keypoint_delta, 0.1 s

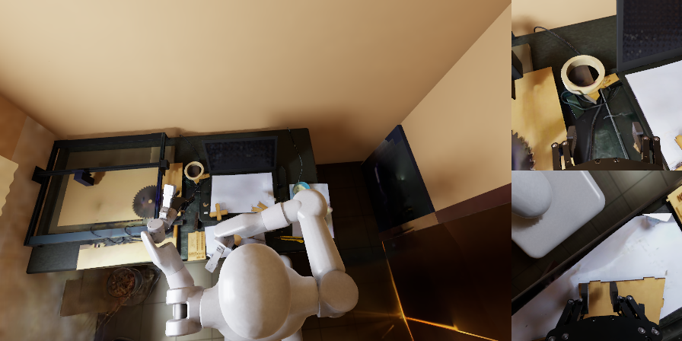R -135 1233 142, -4 100 -8, -87 1 49, 26. L -349 1120 372, 18 58 79, 98 -4 -20, 71. Camera 1268, -1 91 41, 100 1 0

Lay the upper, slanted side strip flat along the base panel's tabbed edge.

R499504494497501502505500497
